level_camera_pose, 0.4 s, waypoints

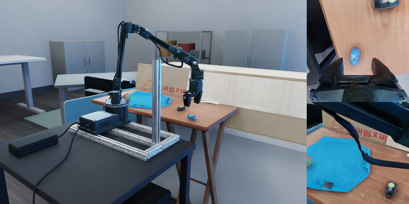R 159 267 970, 1 100 5, 75 -4 66, 50. Camera 337, 0 26 96, 100 -1 0
R540567493501600505575496566050

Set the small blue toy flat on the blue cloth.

R539570489500600500581500559050
